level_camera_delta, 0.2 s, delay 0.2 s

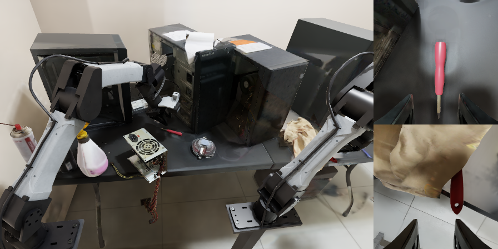R 592 456 495, -13 96 25, 83 -3 56, 32. L -48 491 651, 49 87 4, -31 22 -92, 40. Camera 566, 4 62 78, 100 -7 0

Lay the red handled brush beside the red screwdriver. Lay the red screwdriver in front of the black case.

R515522501497499504499 L515528497498502502499
